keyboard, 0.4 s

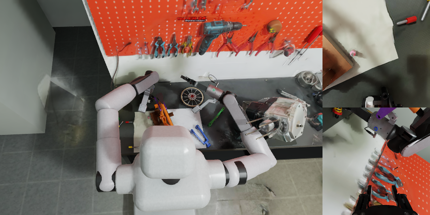R 132 872 648, -82 3 57, -33 -84 -43, 43. L -90 1125 657, -13 99 10, -96 -15 23, 50. Camera 1152, 1 88 47, 100 -1 0

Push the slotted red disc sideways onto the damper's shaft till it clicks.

L> f5 x13
